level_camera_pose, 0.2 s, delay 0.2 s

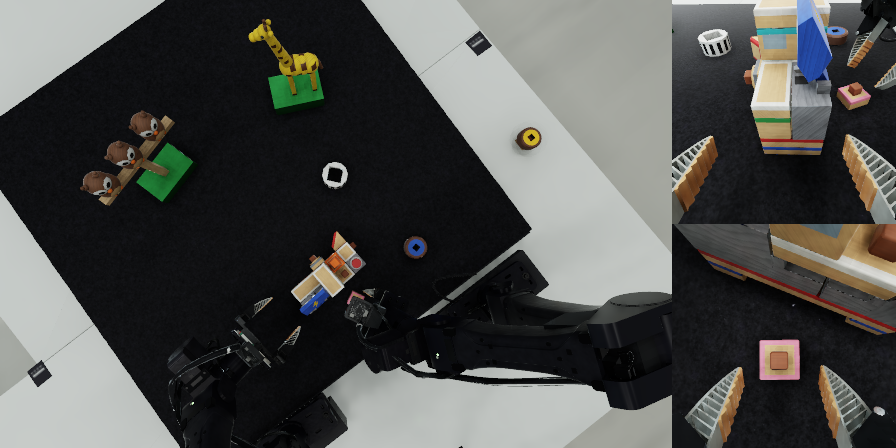R 64 783 -135, -47 86 18, 42 4 91, 52. L -115 748 -155, 66 35 67, 70 4 -71, 82. Camera 833, 0 100 6, 100 0 0
R516696216453586518542504591052 L471687211566535567570504429082

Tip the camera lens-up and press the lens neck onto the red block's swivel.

R516696216453586519542504591052 L475685214570526566568502427083
